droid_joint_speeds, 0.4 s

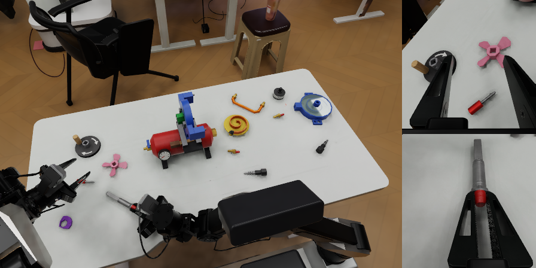R joints 71 146 -82 -40 -23 10, 259 226 24, 65 69 -32, 73 -69 -2, 12. L joints 27 106 -50 -8 -61 68, 380 350 126, 67 -67 -33, -74 -56 -37, 51. Camera -51 109 805, 55 -16 -82, -27 -96 0

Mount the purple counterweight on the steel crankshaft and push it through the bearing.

[0.00, 0.00, 0.00, 0.00, 0.00, 0.00, 1.00, 0.38, -0.16, 0.33, 0.00, 0.07, -0.07, 0.46]
